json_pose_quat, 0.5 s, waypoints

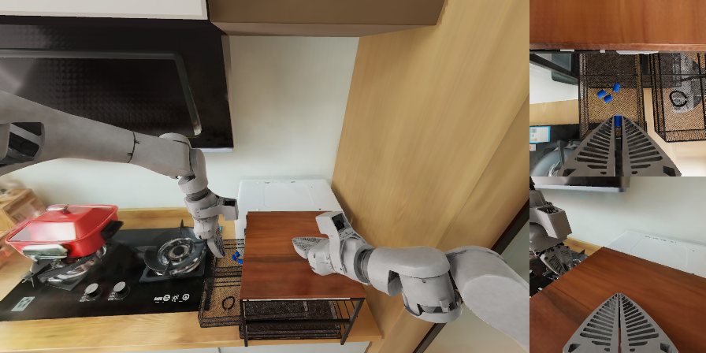R 493 -68 279, 72 42 -55, 51 -86 1, 0. L 543 168 176, 2 -15 -99, -100 -2 -2, 9. Base. Camera 57 27 748, 87 -1 -50, 0 -100 1
{"right": {"position": [0.493, -0.068, 0.279], "rotation": [0.119, -0.849, -0.236, -0.458], "gripper": 0.000}, "left": {"position": [0.543, 0.168, 0.176], "rotation": [0.045, 0.712, -0.698, 0.060], "gripper": 0.009}, "base": [0.000, 0.000, 0.000]}

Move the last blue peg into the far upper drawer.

{"right": {"rotation": [0.119, -0.849, -0.235, -0.458]}, "left": {"position": [0.544, 0.168, 0.133], "rotation": [0.047, 0.712, -0.698, 0.057], "gripper": 0.000}}
